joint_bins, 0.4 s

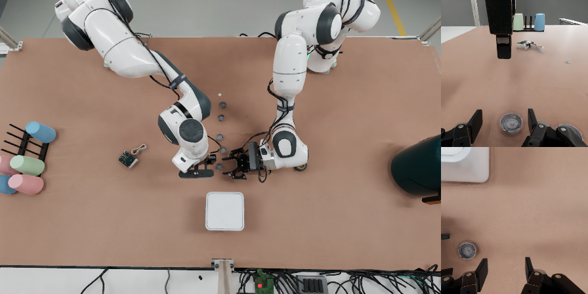R joints 29 48 11 -73 -11 120 40, 594 -79 104, 2 -4 -100, 5 -100 4, 53. L joints -57 61 36 -95 -125 103 137, 586 26 43, 5 -94 -35, -100 -5 0, 63. Camera 855 22 1061, -33 -1 -94, -1 100 -1

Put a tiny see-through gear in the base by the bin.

128 129 128 129 128 127 128 151 128 123 131 121 131 125 129 181
